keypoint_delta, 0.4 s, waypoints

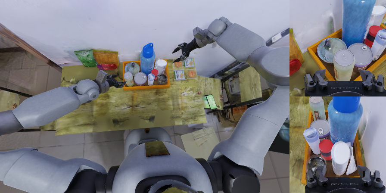R 201 723 471, -58 82 0, -1 0 100, 69. L -155 755 326, 37 76 54, 82 1 -57, 76. Camera 957, 0 97 26, 100 -1 0

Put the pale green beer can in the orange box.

R500500500499500504500500495 L491477479505499494499501501
